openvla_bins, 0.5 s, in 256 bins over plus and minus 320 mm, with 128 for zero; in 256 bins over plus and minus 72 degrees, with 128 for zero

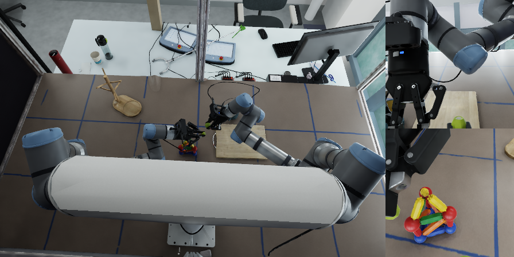R 93 -19 1450, -57 42 71, -12 -90 43, 33. L 55 31 1352, 91 5 40, 11 92 -38, 18. Camera 1489, 1 -44 -90

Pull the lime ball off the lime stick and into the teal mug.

168 98 154 133 158 114 1 160 148 164 130 74 155 0
